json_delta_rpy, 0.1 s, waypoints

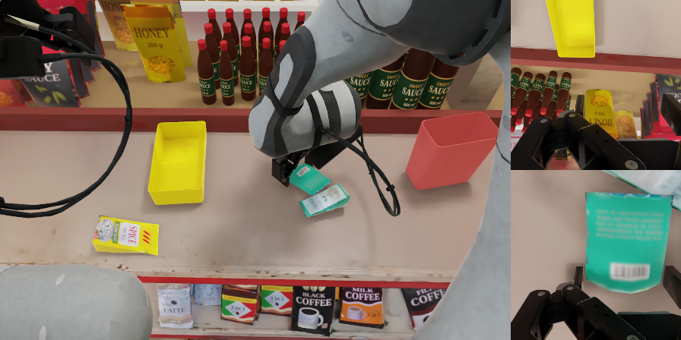R 454 -65 5, 0 0 -100, -70 71 0, 77. L 343 294 394, 47 0 -88, -6 100 -3, 75. Camera -106 3 716, 62 3 -78, 3 -100 -2

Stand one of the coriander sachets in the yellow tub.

{"right": {"position": {"x": -0.5, "y": 0.1, "z": -0.9}, "rotation": {"roll": 0.0, "pitch": 0.1, "yaw": -0.3}, "grip": 0.42}, "left": {"position": {"x": 0.8, "y": -15.5, "z": -7.8}, "rotation": {"roll": -4.0, "pitch": 0.9, "yaw": 1.9}, "grip": 0.57}}
